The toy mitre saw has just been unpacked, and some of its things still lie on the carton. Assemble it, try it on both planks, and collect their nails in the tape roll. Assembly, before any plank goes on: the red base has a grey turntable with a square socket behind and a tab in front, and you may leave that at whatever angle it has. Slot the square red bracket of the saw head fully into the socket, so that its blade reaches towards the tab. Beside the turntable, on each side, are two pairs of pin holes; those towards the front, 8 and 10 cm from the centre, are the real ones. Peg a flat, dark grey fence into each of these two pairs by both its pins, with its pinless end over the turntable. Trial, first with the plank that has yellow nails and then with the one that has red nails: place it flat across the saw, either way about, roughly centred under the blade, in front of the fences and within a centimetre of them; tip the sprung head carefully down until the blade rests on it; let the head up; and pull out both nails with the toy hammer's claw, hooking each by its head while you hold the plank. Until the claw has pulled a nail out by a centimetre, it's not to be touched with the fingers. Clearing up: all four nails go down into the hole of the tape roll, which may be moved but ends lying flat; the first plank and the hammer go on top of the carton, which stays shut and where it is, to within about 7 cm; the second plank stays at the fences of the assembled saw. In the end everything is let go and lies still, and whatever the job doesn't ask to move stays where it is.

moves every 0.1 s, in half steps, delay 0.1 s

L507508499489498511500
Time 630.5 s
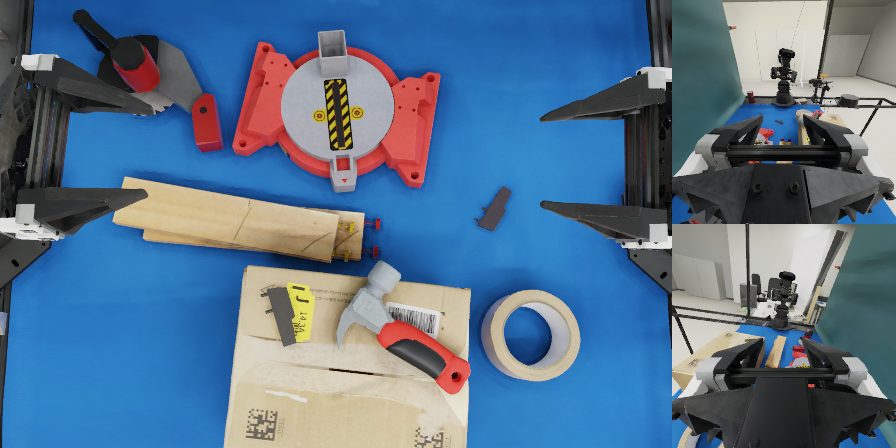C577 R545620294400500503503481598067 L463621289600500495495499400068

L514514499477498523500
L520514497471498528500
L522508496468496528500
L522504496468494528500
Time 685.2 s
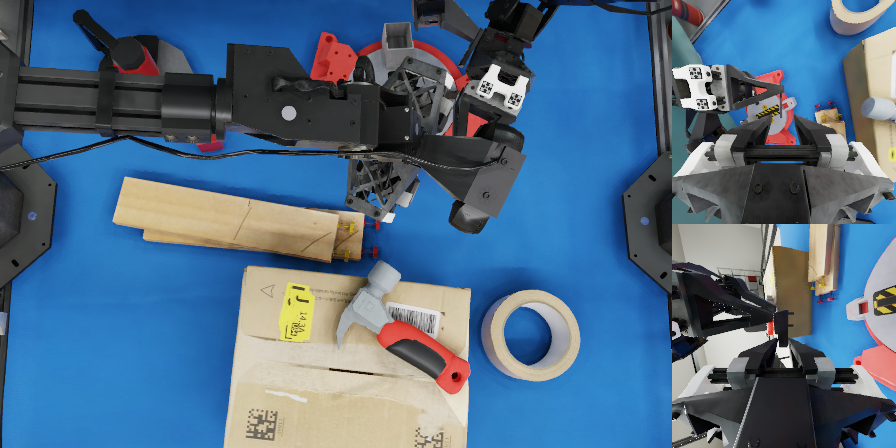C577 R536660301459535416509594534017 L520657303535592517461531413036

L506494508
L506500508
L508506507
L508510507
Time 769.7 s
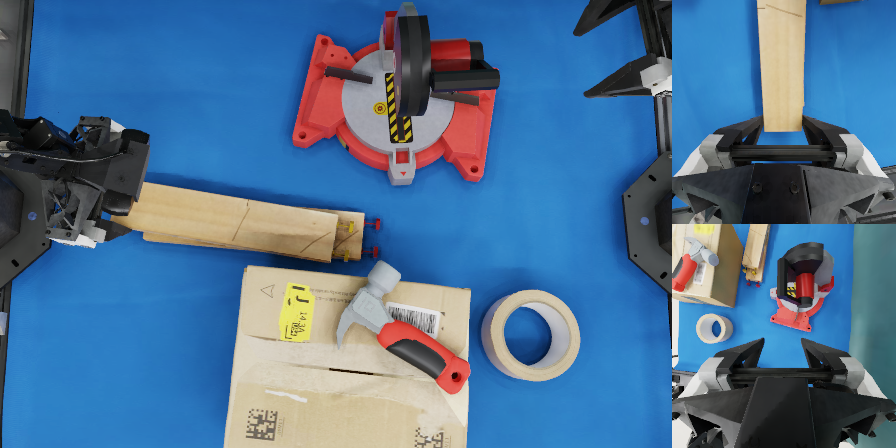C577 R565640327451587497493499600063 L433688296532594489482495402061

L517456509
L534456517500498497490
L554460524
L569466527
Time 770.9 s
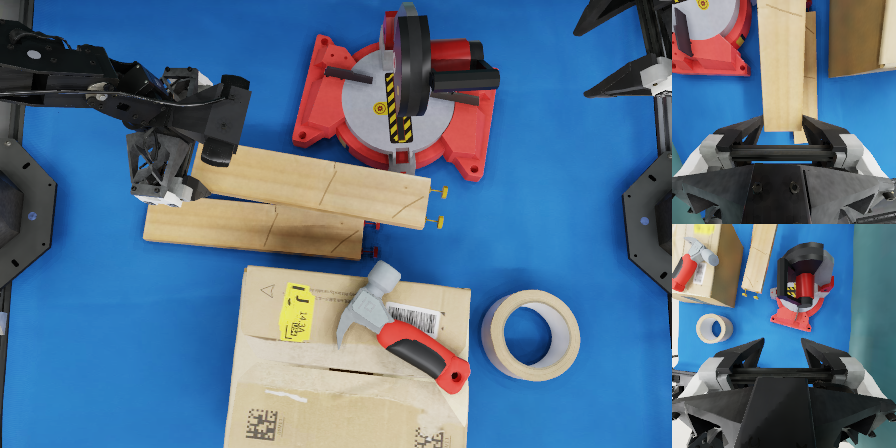C577 R565640327451587497493499600063 L464676304532594489480495402061

L585486517500504497490
L578486518
L570490531
L569494545503500498490
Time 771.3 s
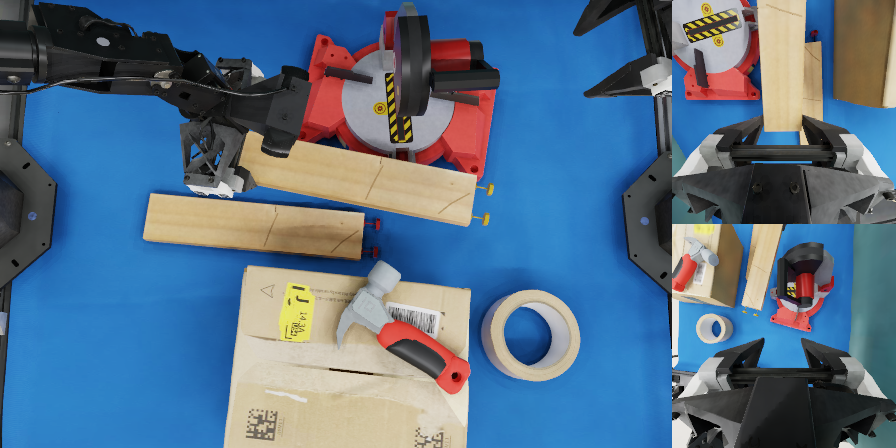C577 R565640327451587497493499600063 L477676307531594488478494403061

L548494539
L533496548
L527500560
L524502570
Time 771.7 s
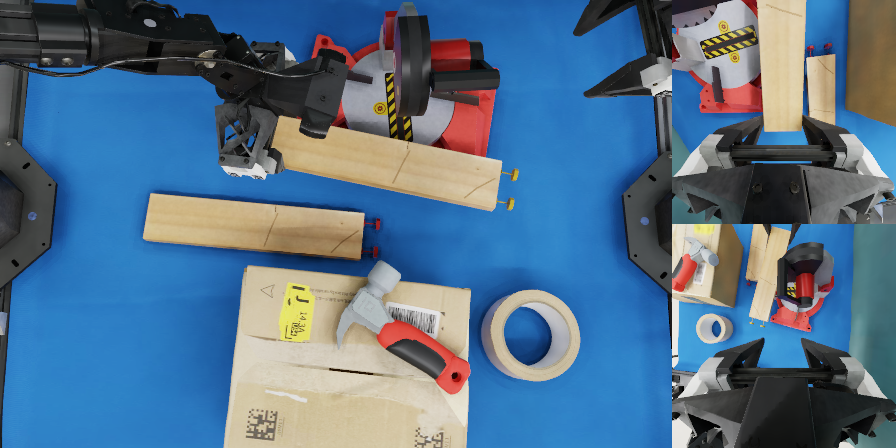C577 R565640327451587497493499600063 L484678315530595488478495403061

L521500565501498494490
L516496549501498494490
L514492537
L513492533
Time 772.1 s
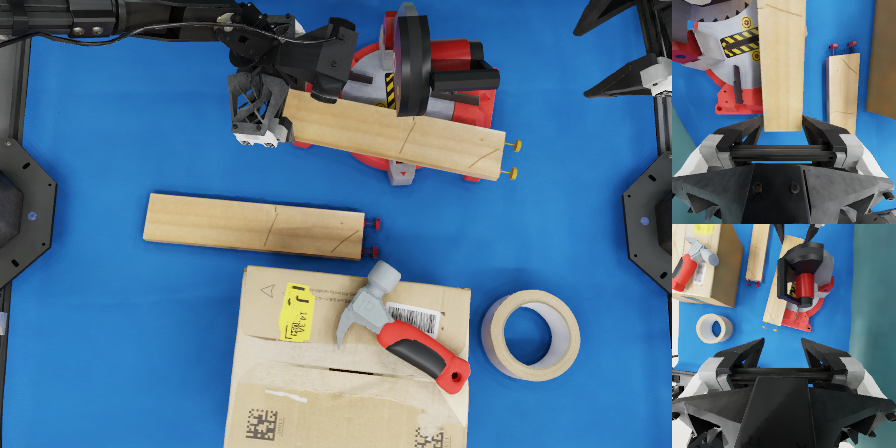C577 R565640327451587497493499600063 L486680324531594488479495402061

L512490531
L510490525
L510488523
L509490521
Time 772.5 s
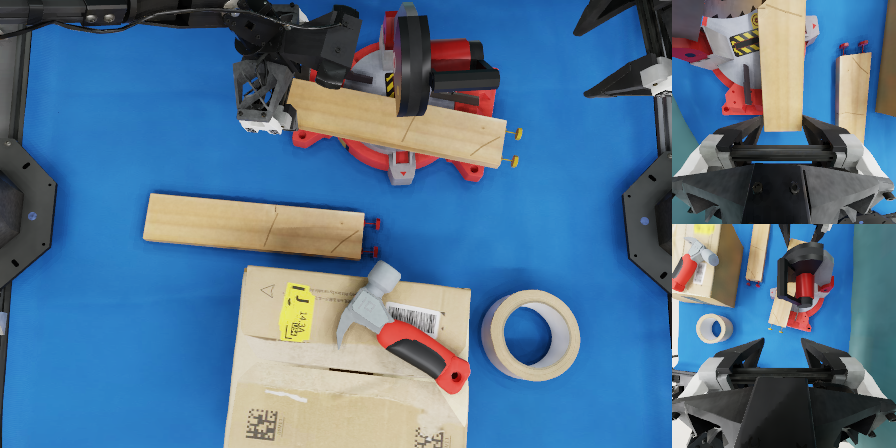C577 R565640327451587497493499600063 L487682328531594488479495402060

L509488521
L509490521
L506488518
L506484513
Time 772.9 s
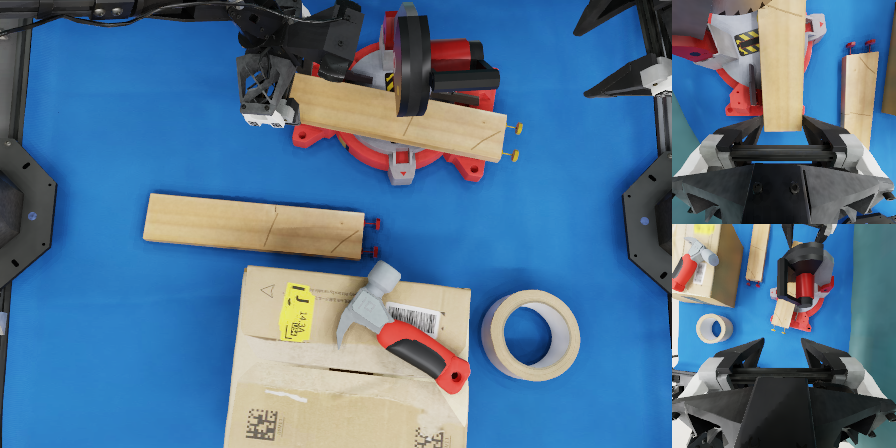C577 R565640327451587497493499600063 L487683330531594488479495402060

L507482509
L506482508
L507482505
L505482506
L505482506
L505482506
L505482506
L505482506
L507484505
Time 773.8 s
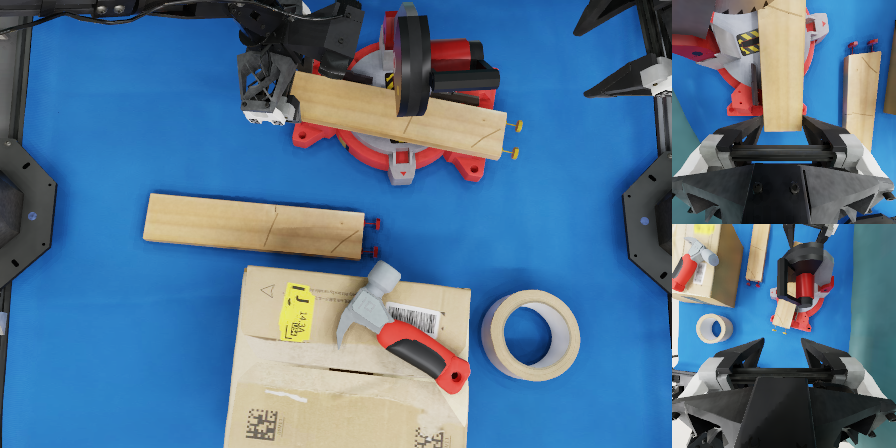C577 R565640327451587497493499600063 L487683331531594488479495402060

L505484503
L504486502
L504486502
L503486500
L503488500
L503488500
L503488500
L503488500
L503488500
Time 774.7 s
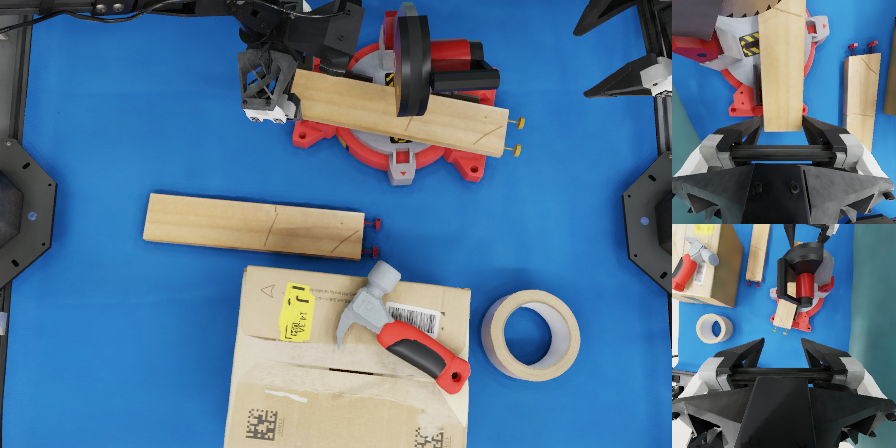C577 R565640327451587497493499600063 L488682331532594488479495402060

L501494502
hold
hold
hold
R472492497498500501460 L500502503
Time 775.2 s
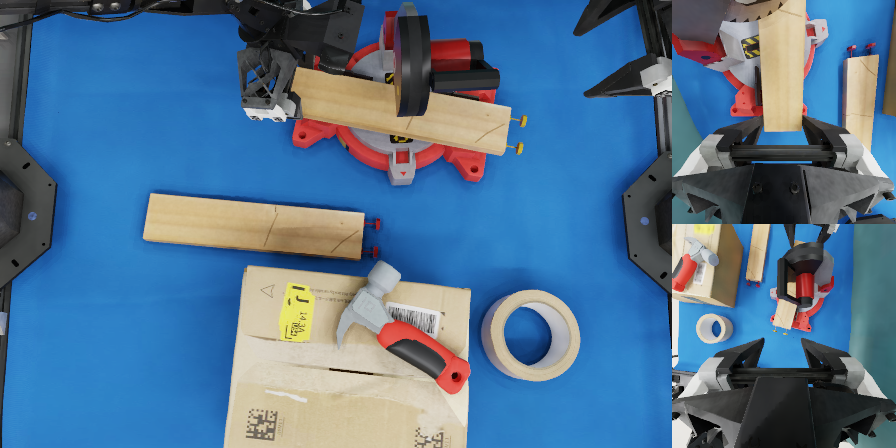C577 R565640327451587497493499600063 L488681331532594489479495402060

R442480494500502503460 L501504504
R434476491501500502463 L499508506
R429476490501498502482 L501512504
R425478495500500500493 L499516506
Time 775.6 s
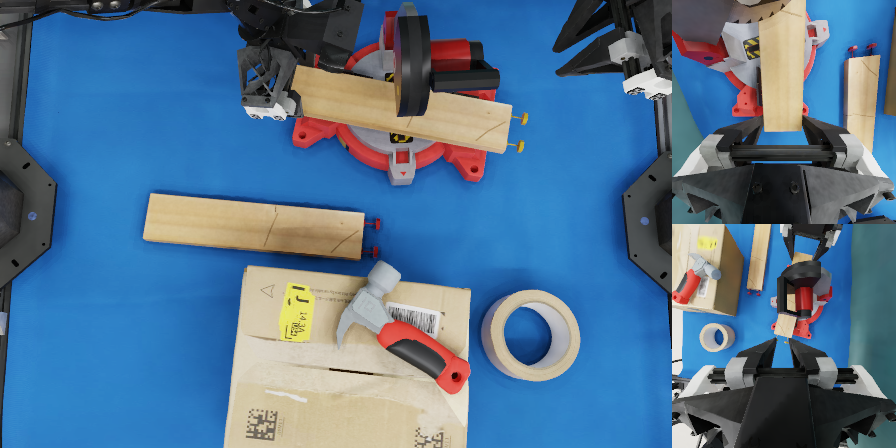C577 R555638326450587497495500600014 L488681332533594489479496402060

R429478494 L499518506
R429484494 L498522504
R432492495 L497524502
R438494495 L498522501
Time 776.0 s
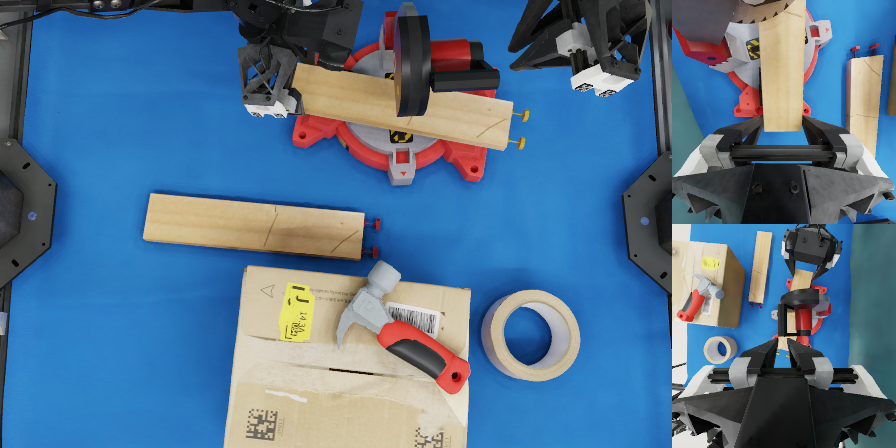C577 R543636325451587497495501600013 L489682333534593490479497402060

R456494496 L496522501
R465498497 L496522501
R470502498 L494522499
R472504497 L496522498
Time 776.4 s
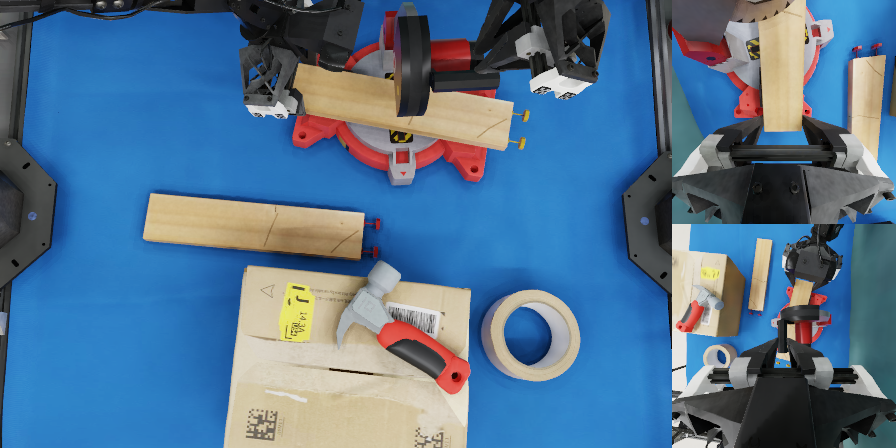C577 R536637325451587497495501600013 L489683333534593490479497402060

R478502497504502502500 L496520498
R483500498 L493520498
R489500496 L496518498
R493504498 L494518499
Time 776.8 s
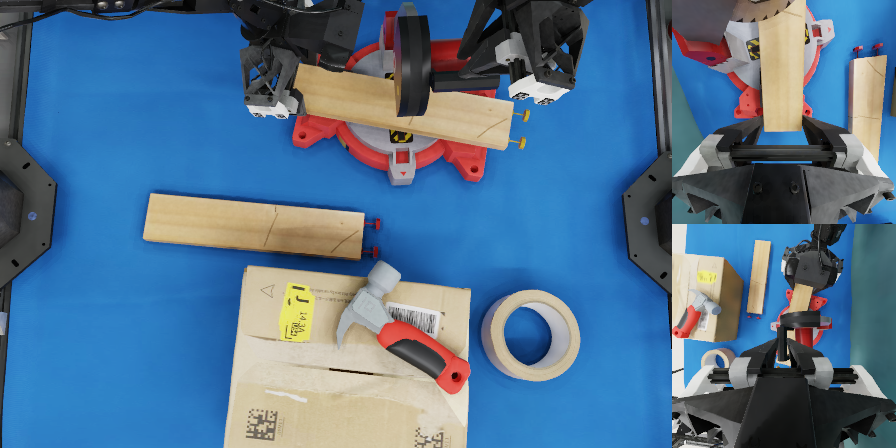C577 R533638325451587498496500600013 L489683333534593490479497402060

R496508498 L493518498
R499512496 L494518499
R501510494 L494518499498500504514
R502508493 L493518498498500504508
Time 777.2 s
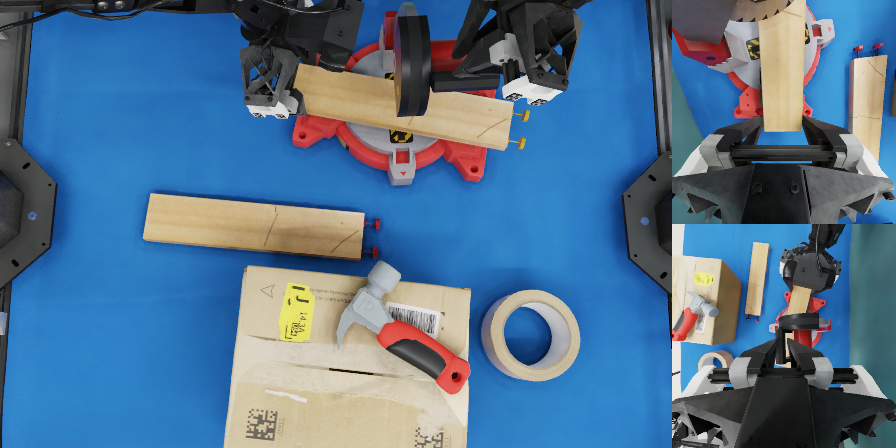C577 R532639326450587499496499600013 L489683333534593490479497402061

R502504493 L493518498498500504506
R503504495 L493518498
R502504493 L493518498
R502504493 L493518498
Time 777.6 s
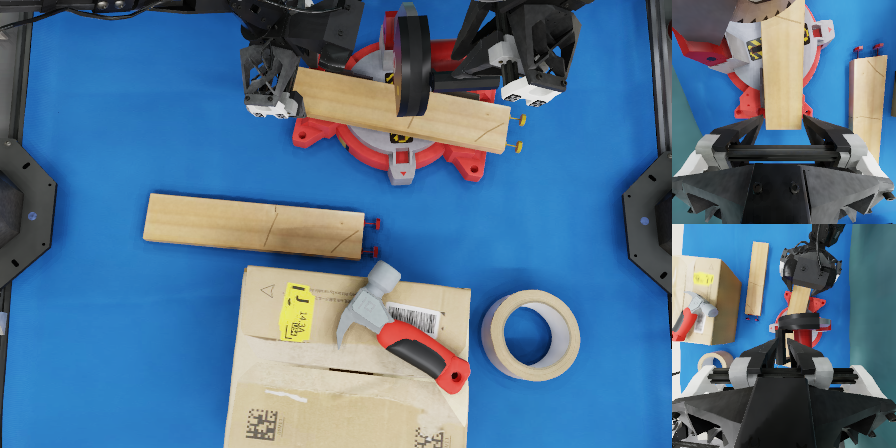C577 R532640326450587499497499600013 L489683333535593490479497402067

R502504493 L493518498
R502504493 L493518498
R502502493 L493518498
R502502496 L493516498
R503502498 L496512498
L496508498
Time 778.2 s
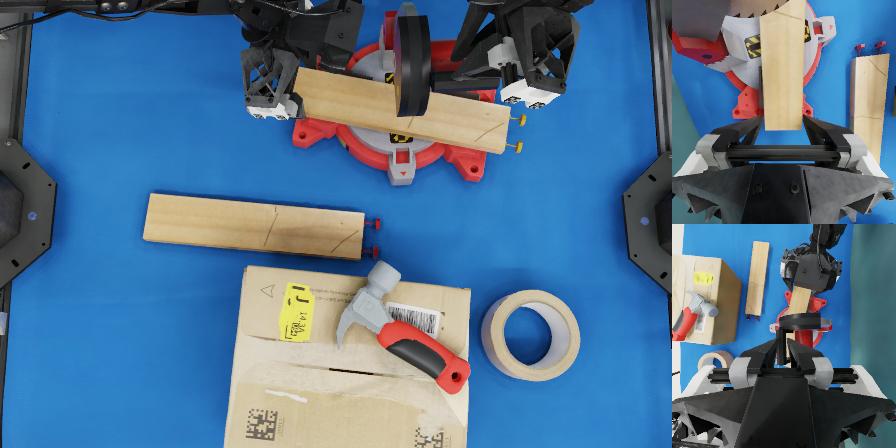C577 R532640325450587499496500600013 L489684333534594489479497402067

L496506498
L496506498
R502500496 L496506498
L496506498
R502498496 L496504498
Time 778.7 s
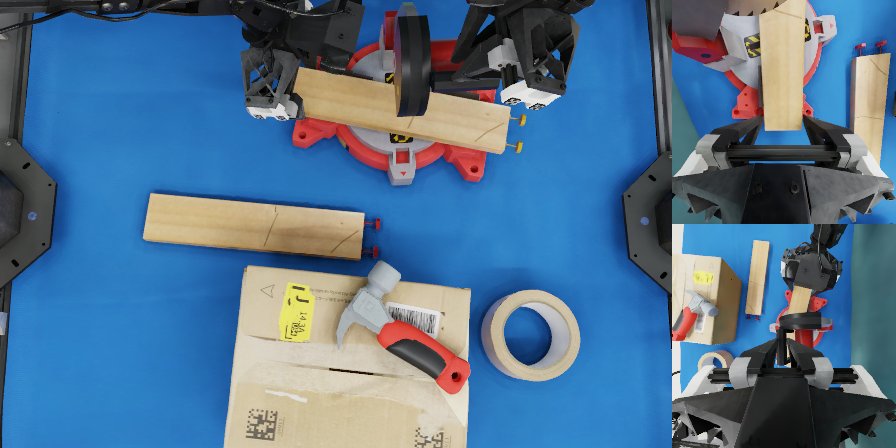C577 R533640325451587498496499600013 L489685333533594489479496402067

L496504498
L496504498
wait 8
R500508500
R500518497
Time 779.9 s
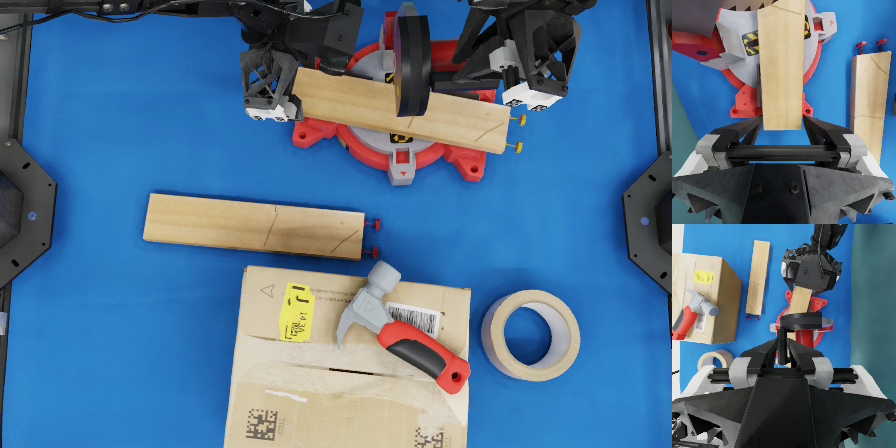C577 R533640325450587499496499600013 L488685333533594489479496402067

R501524494
R498526491
R500528487
R502530486
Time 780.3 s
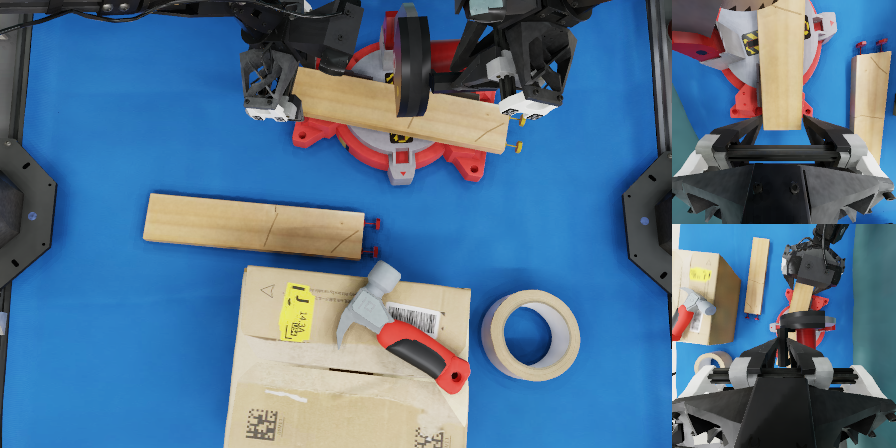C577 R533644324450586499496498600013 L488685333533594489479496402067

R502532483
R502534483
R503534485
R503534488
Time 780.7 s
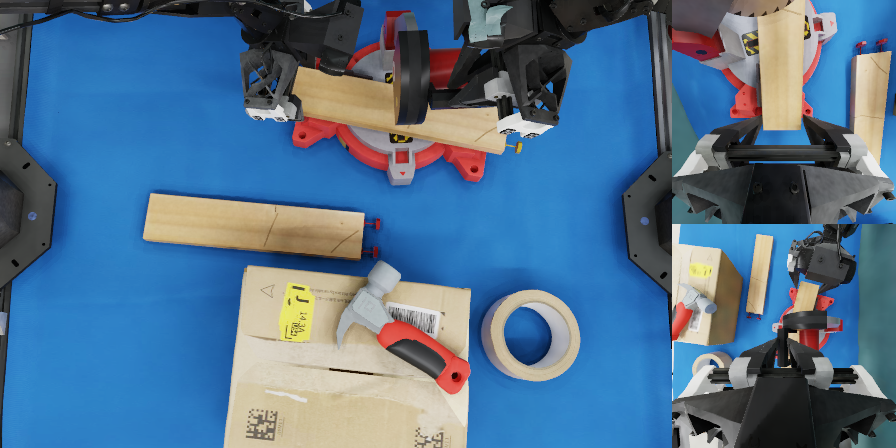C577 R533648320449586499495498600013 L488685333533594489479496402067

R503534488
R503532490
R503534490
R504534492
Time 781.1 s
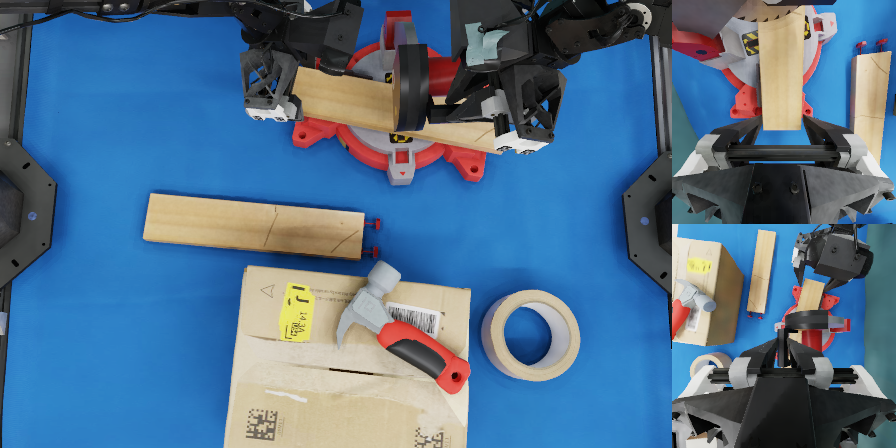C577 R533652318449586499495498600013 L488685333533594489479496402067

R504534492
R503532495
R502530496
R503530498
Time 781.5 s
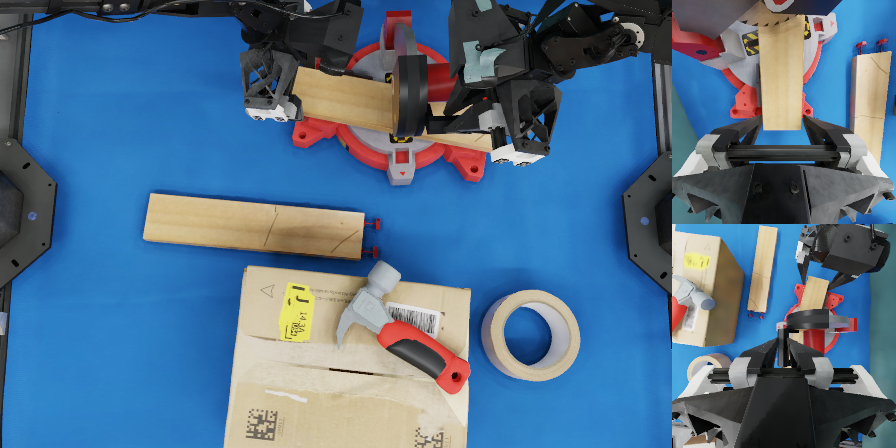C577 R533655316449586499495498600013 L488685333533594489479496402067

R503526498
R503524498
R503524498
R503526498
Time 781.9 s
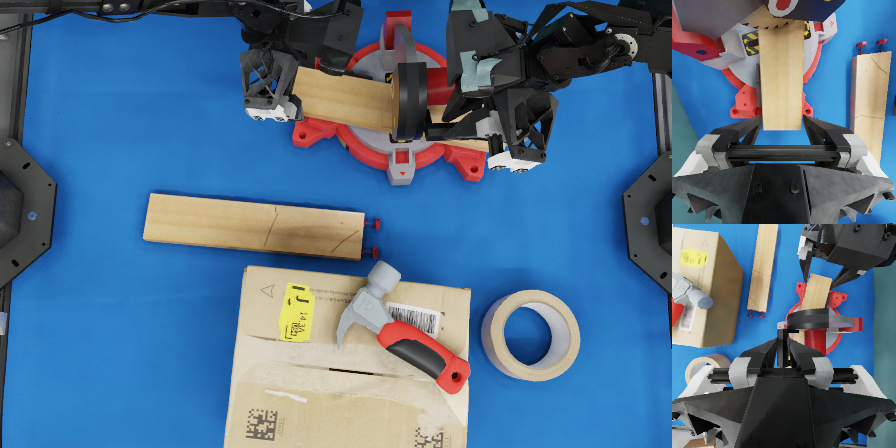C577 R533657316449586499495498600013 L488685333533594489479496402067

R504522499
R504516502
R504514502
R504514502
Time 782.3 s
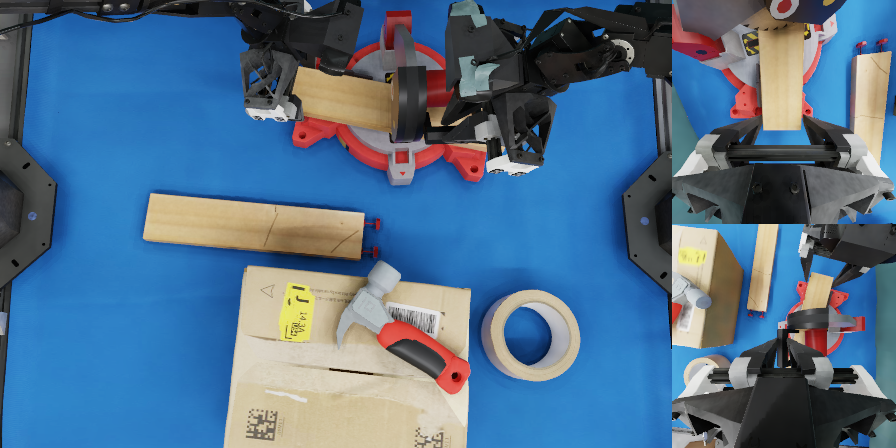C577 R533658315448586499495498600013 L488685333533594489479496402067

R504514502
R504514502
R504514502
R504514502
R506512501
R506512501
R504512502
R504512502
R504510502
R504512499
R504512499
R504512502
R504512502
R504512502
R506514501
R504516499
R504518499
R504518502
R506518501
R506518501
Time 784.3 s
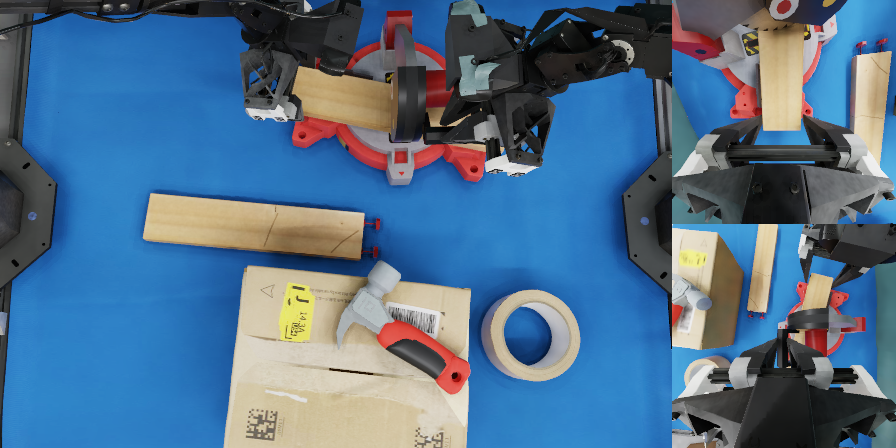C577 R532658315448585499496498600013 L488685333533594489479496402067

R506518501498498494500
R506518501498498494500
R507518499499498493500
R507520499499498493500
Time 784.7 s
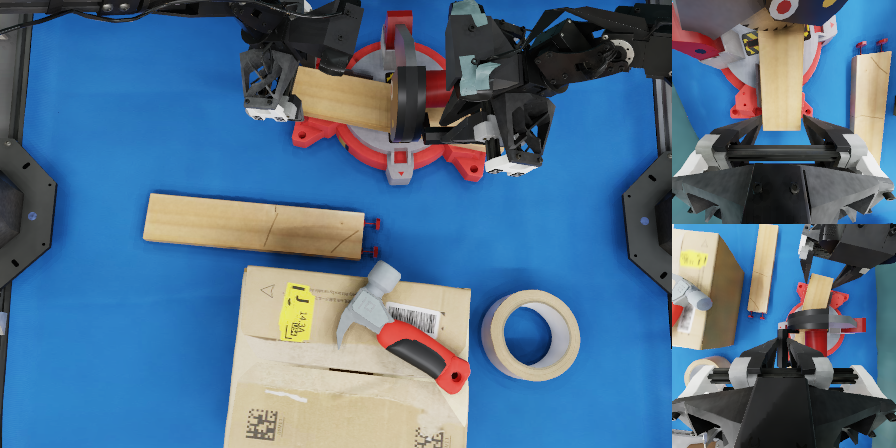C577 R532658315448585499496499600013 L488685333533594489479496402067

R507520499499500493500
R507518499499500493500
R507520499499500493500
R507520499498498494500
R506520501498498494500
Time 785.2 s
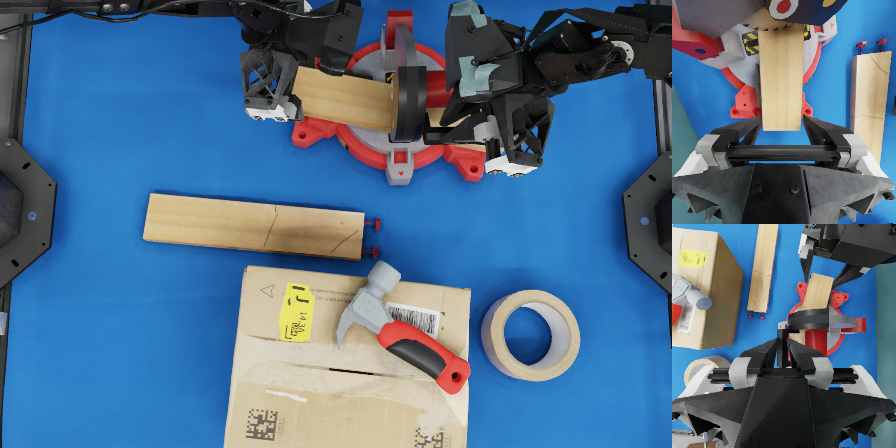C577 R532658315448585499495498600013 L488685333533594489479496402067

R506518501498500494500
R507518499498500494500
R506518501498500494500
R507518499499500493500
R506518501499500493500
R505508503498500494500
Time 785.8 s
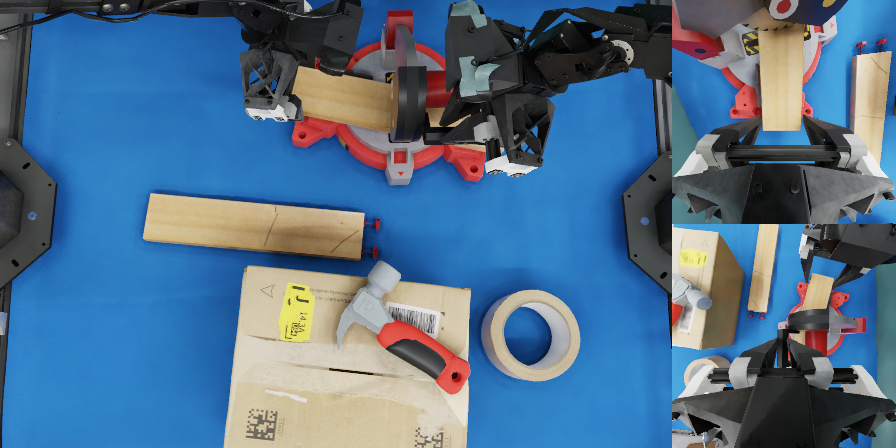C577 R532658315448585499495498600013 L488685333533594489479496402067

R502496506
R499486511
R496476514
R494466518
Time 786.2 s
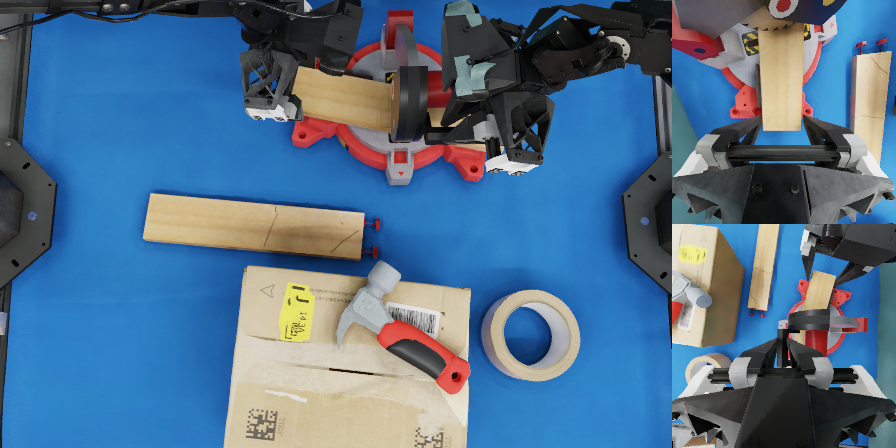C577 R533658316451587497494500600013 L488685333533594489479496402067

R493458521
R494452528
R495450529
R495448532
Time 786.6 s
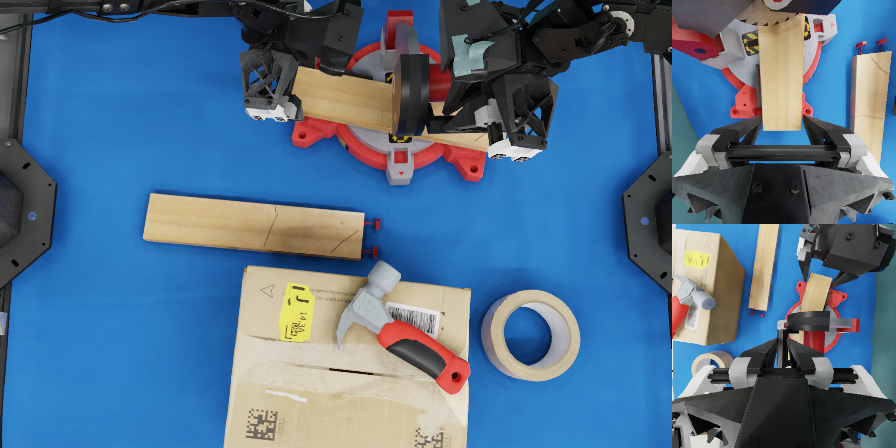C577 R532653318452588496494501600013 L488685333533594489479496402067

R494448535
R496444534 L500500500500500500478
R496442534 L500500500500500500478
R497434525 L500500500500500500485
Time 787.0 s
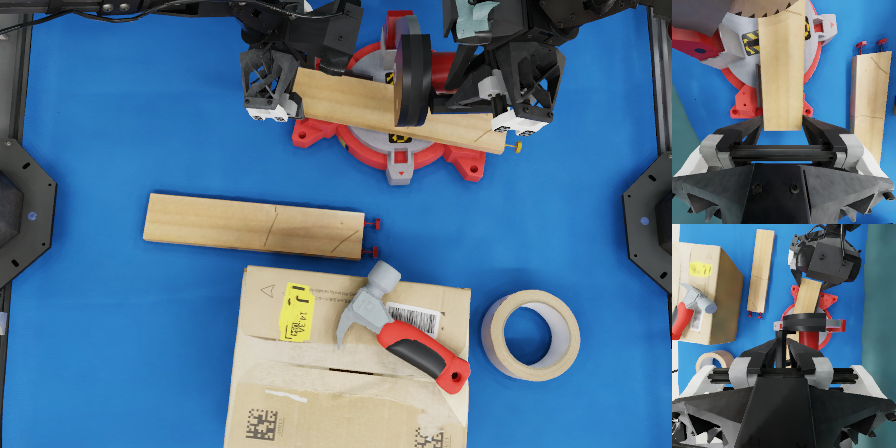C577 R532646322452588497495501600013 L488685333533594489479496402061

R497426515 L500500500500500500485
R494426492504504505500 L500500500500500500485
R492428471504508505500
R490450445505512503500
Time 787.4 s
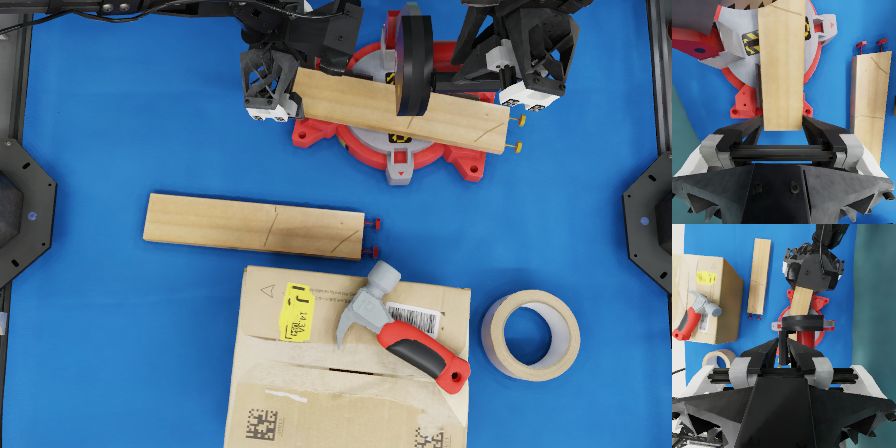C577 R532637323453588499499501600013 L488685333533594489479496402061

R486468424505514503500
R486480424507514505500
R488494426505514503540
R490506426504516502540
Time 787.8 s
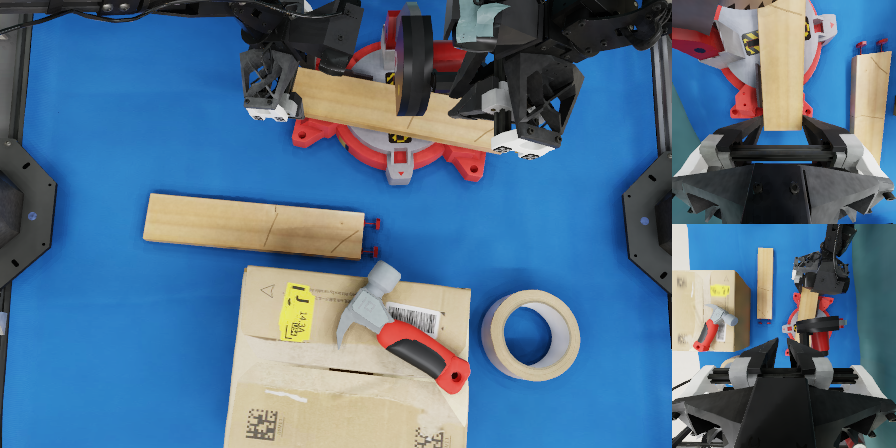C577 R530635309453588506509499600026 L488685333533594489479496402061

R491512423504516502528
R494504451504508505509
R494506451504508505500
R492512448502516503500
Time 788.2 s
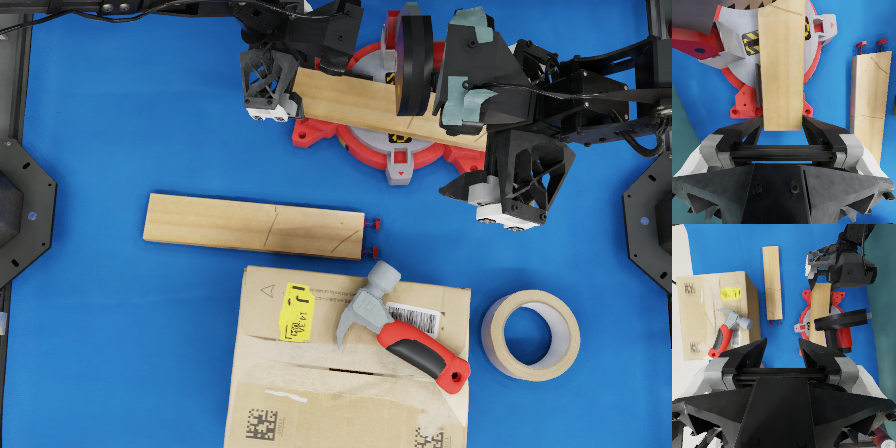C577 R529637299453588511518498598054 L488685333533594489479496402061

R490516426502516503500
R491512446504508502500
R492514451504508502500
R492518448502514503500
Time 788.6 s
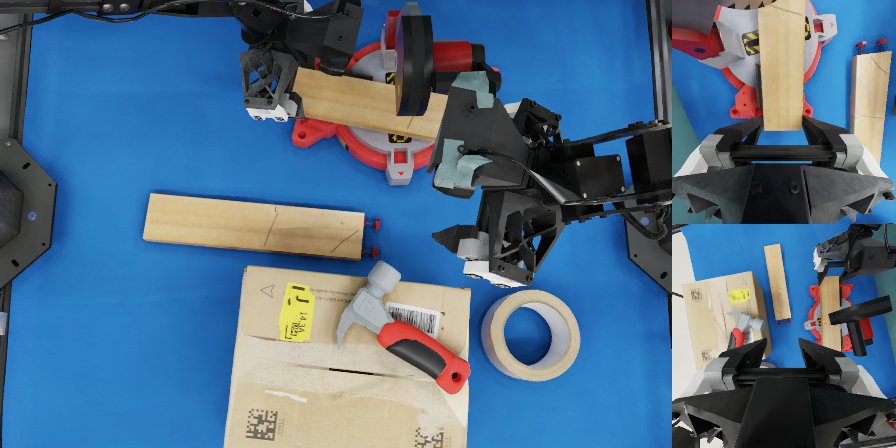C577 R528641288454587515528498596054 L488685333533594489479496402061

R491522431505514503500
R492514448505508503500
R492514451505508503500
R489514447504514505500
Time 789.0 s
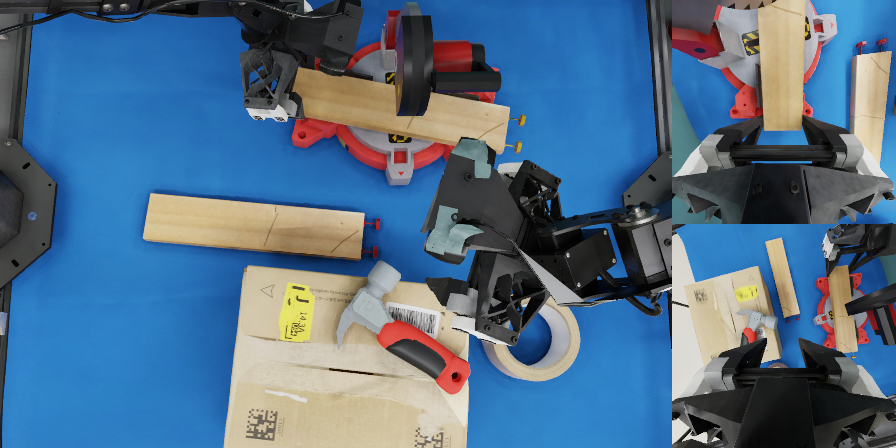C577 R528646277455587520536497593054 L488685333533594489479496402061

R488518430504516505500
R488504446502508506500
R486504453503508508500
R484506457503512508500
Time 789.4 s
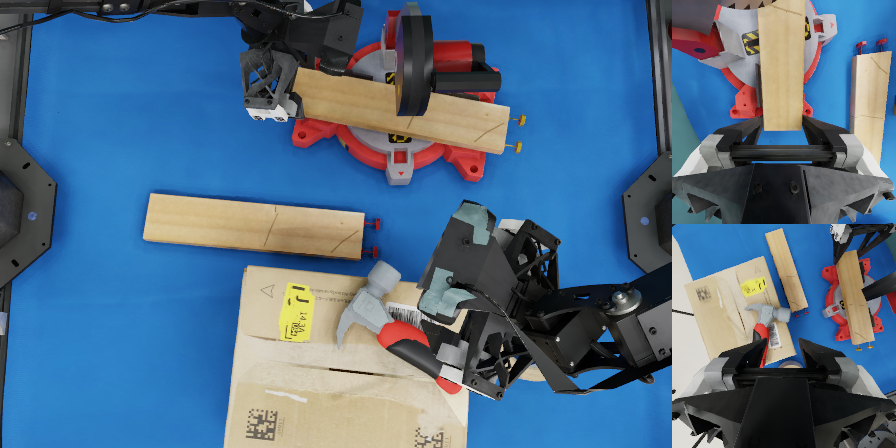C577 R527650267456586525544497590054 L488685333533594489479496402061

R486508453505510506500
R488504456504508505500
R487498464502508506500
R488492479501504507500
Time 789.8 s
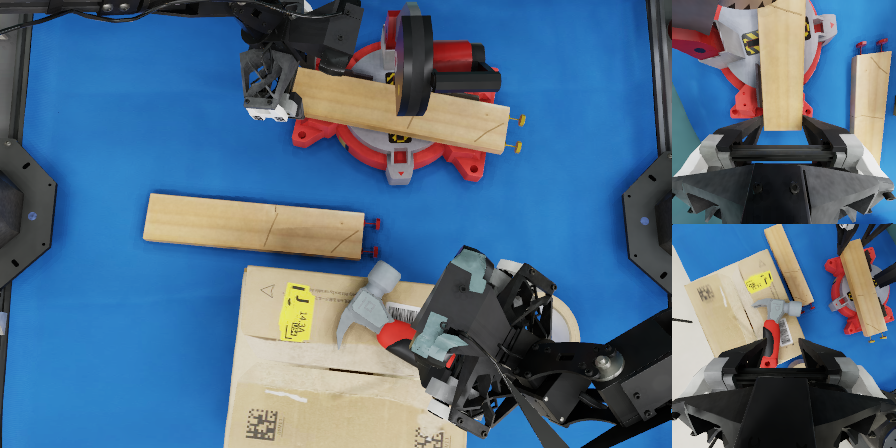C577 R527654260458586529549495587054 L488685333533594489479496402061

R487494490502502506500
R485496494502502506500
R483498495502502506500
R483496491501502507500
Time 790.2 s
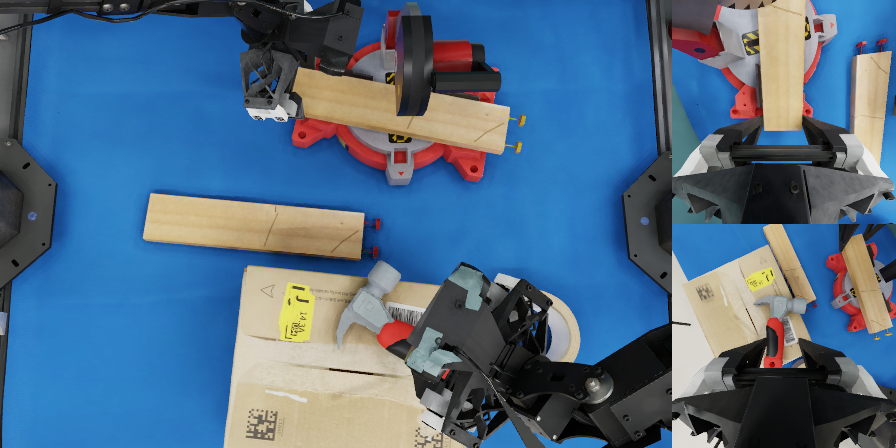C577 R526657259458586530551495586054 L488685333533594489479496402061

R484498492501502507500
R484496492501500507500
R485494494501500507500
R488490494
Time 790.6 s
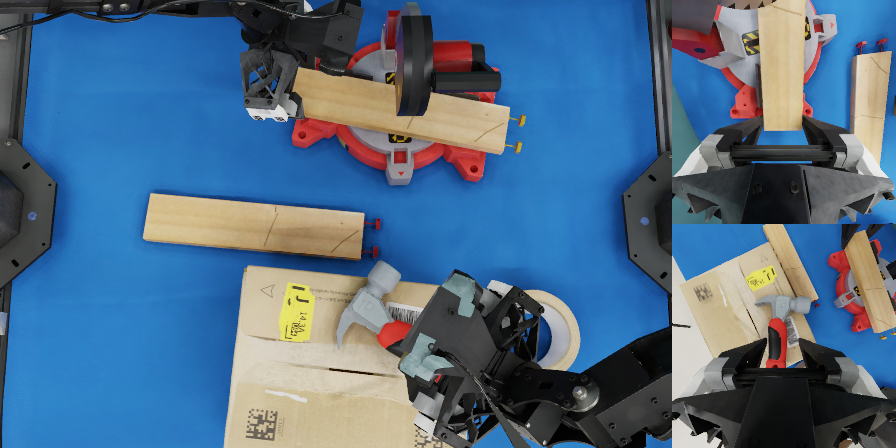C577 R525659258457585531552495585054 L488685333533594489479496402061

R489486496
R490484497
R492484499
R492484499
R490482497
R490482497
R492484499
R492484499
R492484499
R492484499
R492484499
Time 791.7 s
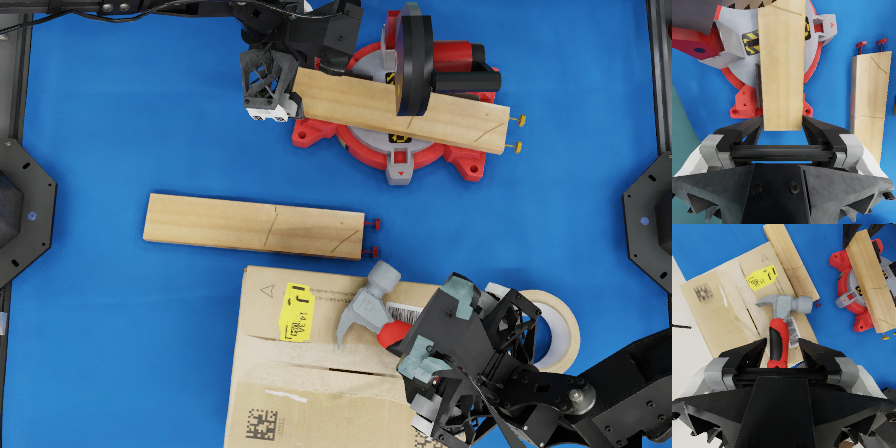C577 R525660258457585531552495585054 L488685333533594489479496402061

R493484498
R496488498
R499492498
R497492500
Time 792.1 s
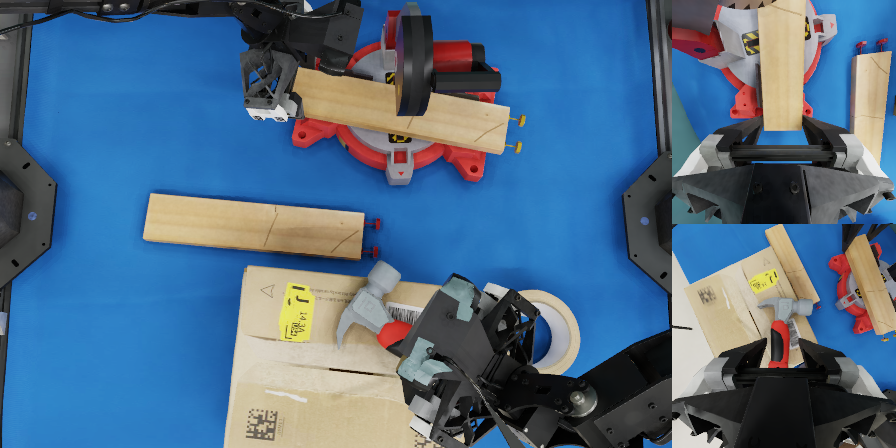C577 R524658257455584531552496585054 L488685333533594489479496402061

R497492500
R500492500
R500492500
R500494500
R500494500
R500494500
R498494501
R498494501
R496502498
R496510495
R492518499
R491526505
R491530507
R493528511
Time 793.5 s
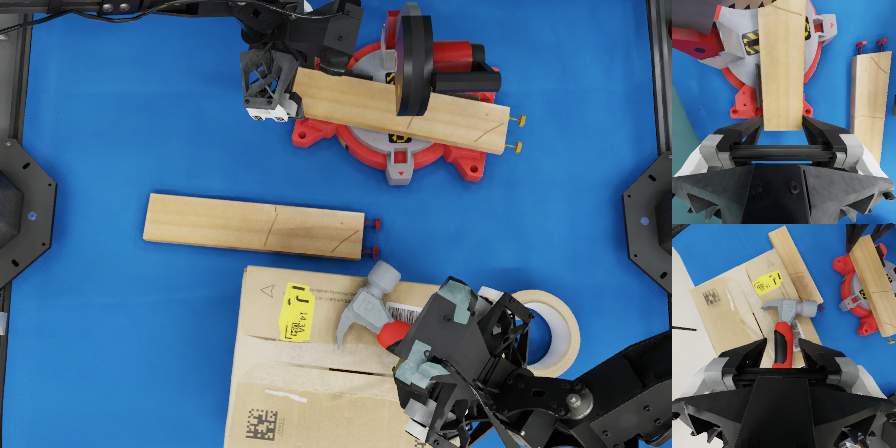C577 R522660256453583530551498586054 L488685333533594489479496402061

R494528515
R495530517
R496528518503502495500
R497524515
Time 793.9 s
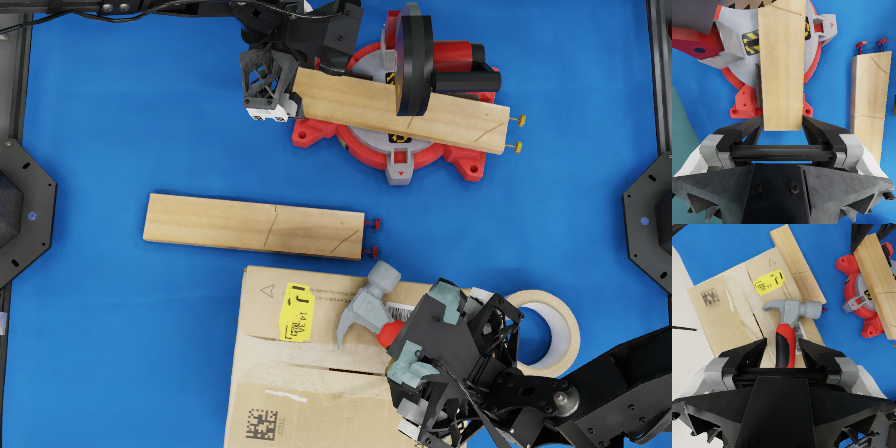C577 R521662256454583530551498586054 L488685333533594489479496402061

R498522514
R500518513
R500514513
R500514513
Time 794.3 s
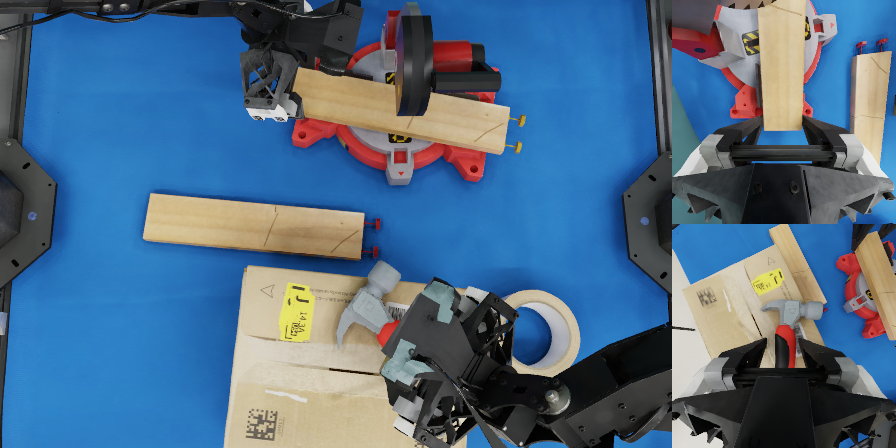C577 R520663257454584530551498586054 L488685333533594489479496402061

R501514512
R501514512
R501514512
R501514512502502496462
R501514512502502496462
R503514513502502496475
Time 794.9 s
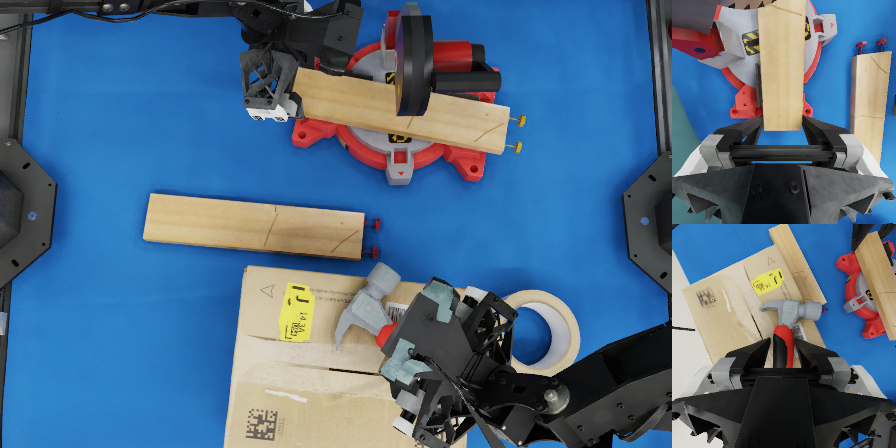C577 R520663257454584530551497586037 L488685333533594489479496402061

R501512512502502496480
R503512510502500496480
R503514513502502496480
R503512510
R503512510
R503512510
R501512512
R501512512
R503512510
R503512510
R503512510
R503512510
R503512510
R503512510
